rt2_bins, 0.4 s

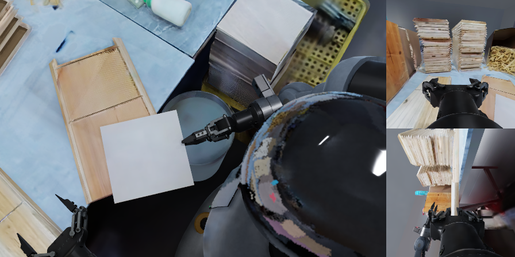R 258 -117 23, 61 79 1, 0 1 -100, 20. L 420 195 154, 95 -18 -25, -18 -98 1, 103. Camera 100 111 1137, 14 -23 -96, -85 -52 0

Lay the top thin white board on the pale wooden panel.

0 111 107 143 127 128 128 157 128 128 128 128 128 128 0
